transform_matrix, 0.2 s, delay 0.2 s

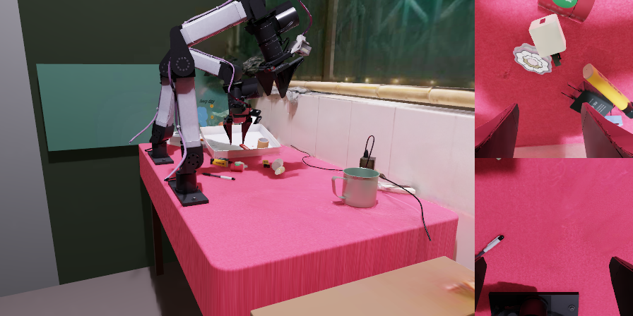R 273 -275 300, 45 0 -89, -1 -100 0, 87. L 245 -33 106, -3 -28 -96, -98 20 -3, 43. Camera -227 -1187 357, 37 90 -25, 93 -38 0
right matrix: 0.891 -0.008 0.454 0.273 -0.009 -1.000 -0.001 -0.275 0.454 -0.003 -0.891 0.300; gripper: 0.087
left matrix: -0.196 -0.980 -0.031 0.245 -0.940 0.197 -0.280 -0.033 0.281 -0.026 -0.959 0.106; gripper: 0.043

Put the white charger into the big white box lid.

right matrix: 0.890 -0.009 0.455 0.273 -0.009 -1.000 -0.002 -0.275 0.455 -0.003 -0.890 0.300
left matrix: -0.635 -0.760 -0.137 0.255 -0.732 0.649 -0.205 -0.045 0.245 -0.030 -0.969 0.099; gripper: 0.058
